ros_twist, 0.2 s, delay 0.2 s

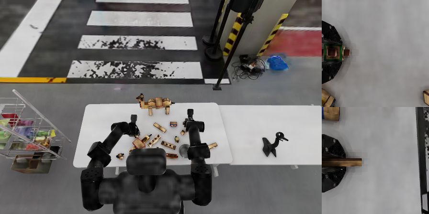R 608 -325 22, 50 -4 -86, -8 -100 0, 15. L 511 133 30, 26 -3 -97, -9 -100 0, 31. Camera -94 -38 1429, 53 -4 -85, -4 -100 2

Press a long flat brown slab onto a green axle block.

right_twist: {linear: {x: -0.002, y: -0.002, z: 0.001}, angular: {x: -0.01, y: -0.02, z: 0.00}}
right_gripper: {position: 0.001}
left_twist: {linear: {x: 0.003, y: -0.003, z: 0.002}, angular: {x: 0.00, y: -0.02, z: -0.01}}
left_gripper: {position: 0.016}
